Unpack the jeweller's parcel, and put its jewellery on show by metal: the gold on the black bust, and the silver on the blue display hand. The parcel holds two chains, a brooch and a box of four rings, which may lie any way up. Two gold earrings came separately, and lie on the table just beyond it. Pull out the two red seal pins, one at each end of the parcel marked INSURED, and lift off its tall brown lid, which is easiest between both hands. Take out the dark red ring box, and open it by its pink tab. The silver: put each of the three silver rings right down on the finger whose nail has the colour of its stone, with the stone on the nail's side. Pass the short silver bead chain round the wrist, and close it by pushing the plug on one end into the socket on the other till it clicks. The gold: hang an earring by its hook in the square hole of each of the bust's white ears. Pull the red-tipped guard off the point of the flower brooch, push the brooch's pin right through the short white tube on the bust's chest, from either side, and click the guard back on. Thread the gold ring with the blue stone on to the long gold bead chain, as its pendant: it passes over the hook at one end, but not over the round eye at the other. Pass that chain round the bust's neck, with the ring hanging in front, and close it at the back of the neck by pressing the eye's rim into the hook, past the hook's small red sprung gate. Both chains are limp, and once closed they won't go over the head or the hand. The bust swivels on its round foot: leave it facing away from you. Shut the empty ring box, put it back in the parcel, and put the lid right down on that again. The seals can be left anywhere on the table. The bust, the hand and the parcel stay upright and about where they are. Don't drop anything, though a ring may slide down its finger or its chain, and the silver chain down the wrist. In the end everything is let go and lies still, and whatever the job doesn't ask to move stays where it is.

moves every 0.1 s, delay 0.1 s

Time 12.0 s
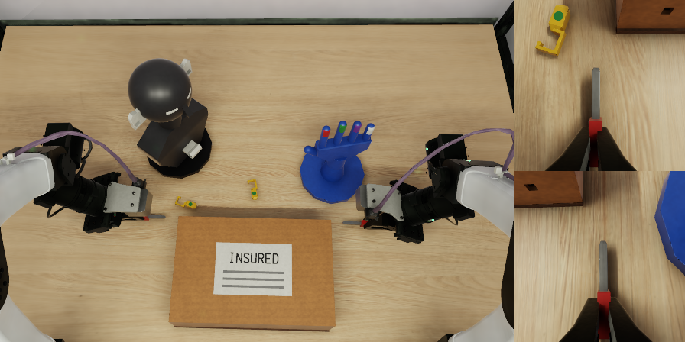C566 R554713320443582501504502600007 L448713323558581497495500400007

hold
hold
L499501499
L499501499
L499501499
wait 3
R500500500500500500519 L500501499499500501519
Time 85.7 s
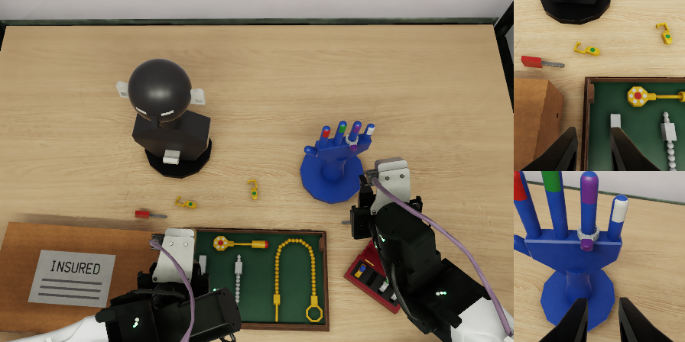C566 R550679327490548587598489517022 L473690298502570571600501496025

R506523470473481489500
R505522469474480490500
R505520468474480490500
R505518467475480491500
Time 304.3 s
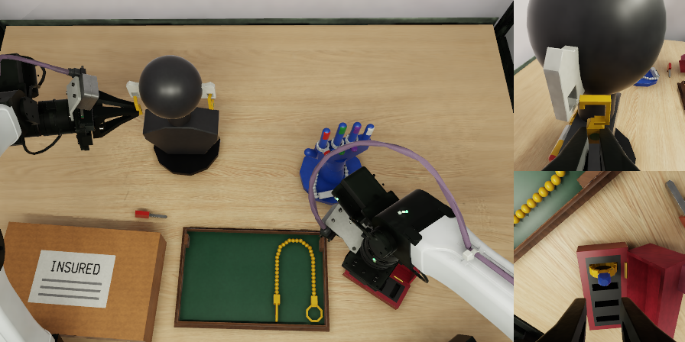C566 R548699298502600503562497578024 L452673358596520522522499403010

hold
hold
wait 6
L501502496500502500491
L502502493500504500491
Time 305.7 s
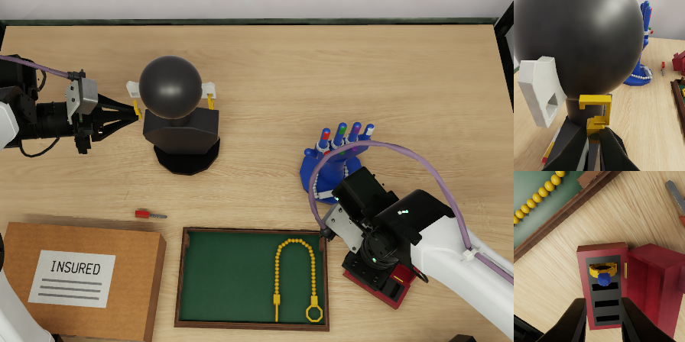C566 R548699298502600503562497578024 L452672354596520519519500402010

L500503503500504499491
L499504503499504499491
L499504502499504499491
L500504501498503499491
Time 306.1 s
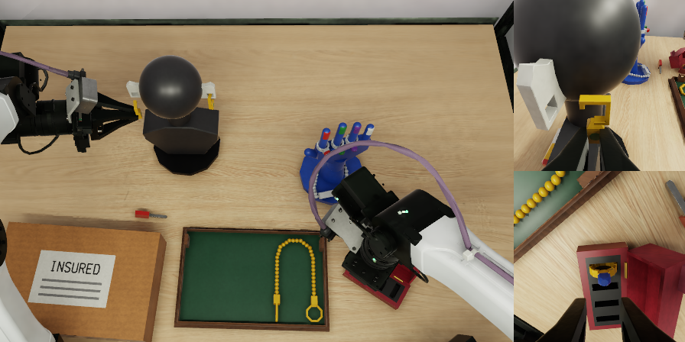C566 R548699298502600503562497578024 L452672355597521516516502401010

L500504500498503499491
L499503503
L499503507
L498504509
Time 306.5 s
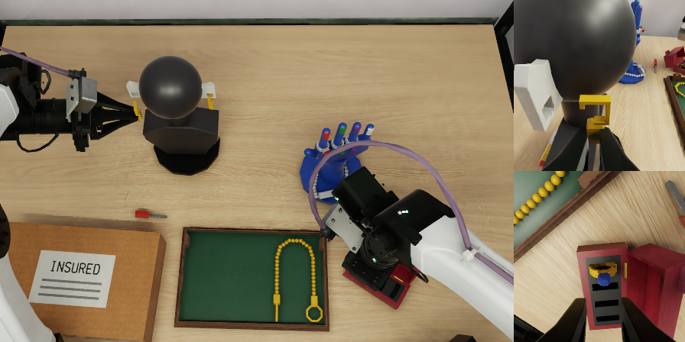C566 R548699298502600503562497578024 L452672355597521513513501401010

L498503509499499499491
L498502509
L499502508
L499502507
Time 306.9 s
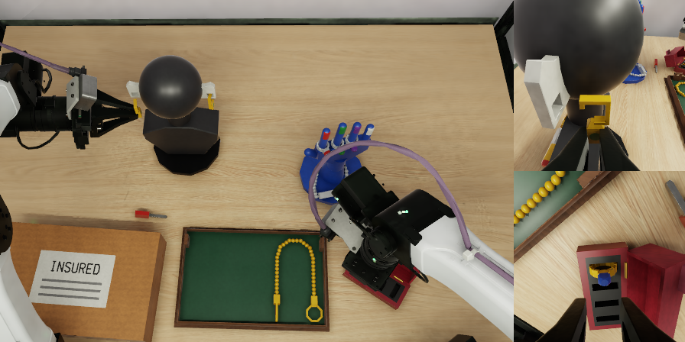C566 R548699298502600503562497578024 L452672356597521513513501401010

L499502506
L499502505
L499502505
L499502505
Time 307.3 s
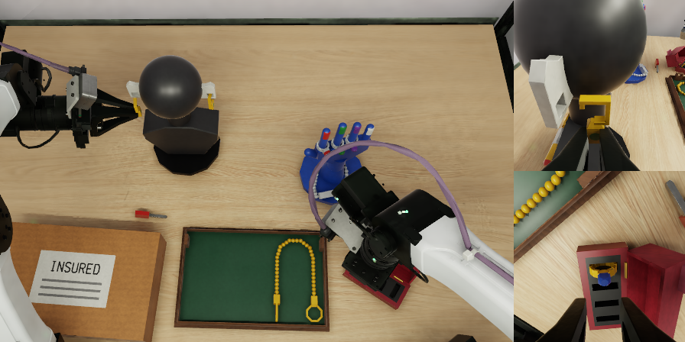C566 R548699298502600503562497578024 L452672356597521513514500401010

L499502504
L500500503
L500499502
L500497501
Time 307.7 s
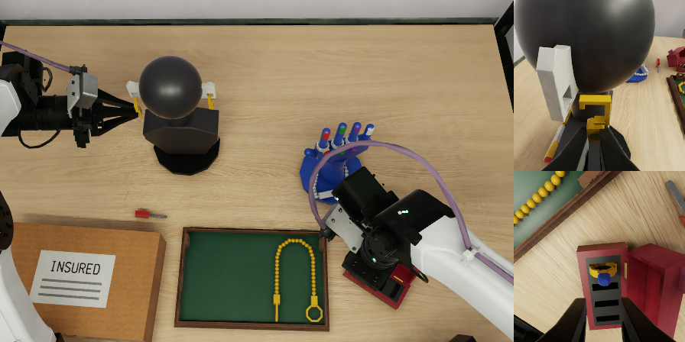C566 R548699298502600503562497578024 L452674357597521514514499401010

L500497500
hold
hold
hold
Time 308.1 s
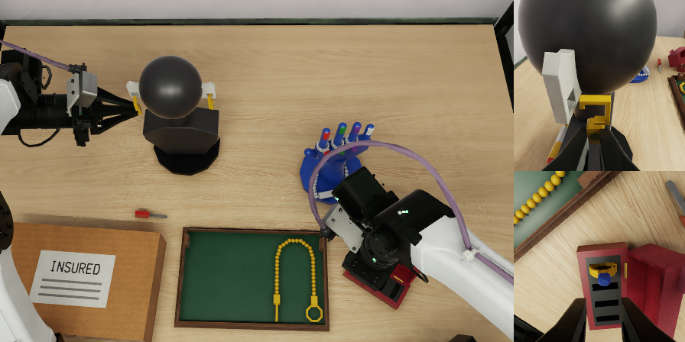C566 R548699298502600503562497578024 L451673358597521514514500401010

L500499502
L500499504501499499491
L500499507
L500499508501498499491
L501499505
L501499503
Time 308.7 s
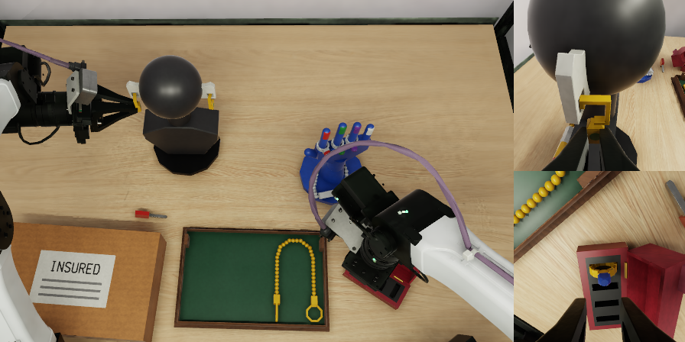C566 R548699298502600503562497578024 L451673359597521515515501401010

hold
L502499497
L502499496
L502499496
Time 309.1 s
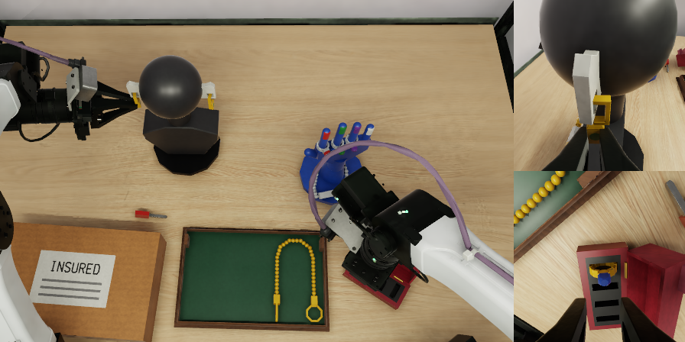C566 R548699298502600503562497578024 L451673361596521516516501401010

L502499496
L502497497
L501497498
L501498498
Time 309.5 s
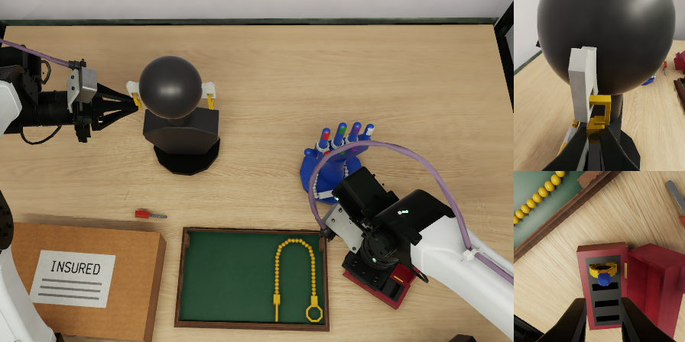C566 R548699298502600503562497578024 L451673360597519516516499401010

L501498498
L501498499
L500498499
hold
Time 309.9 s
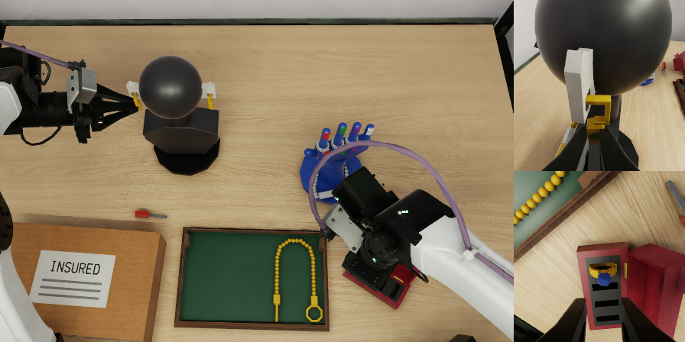C566 R548699298502600503562497578024 L451673360597519516516499401010

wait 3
L500500503
L500500506
L500500509501499502491
L499499511
L500501509
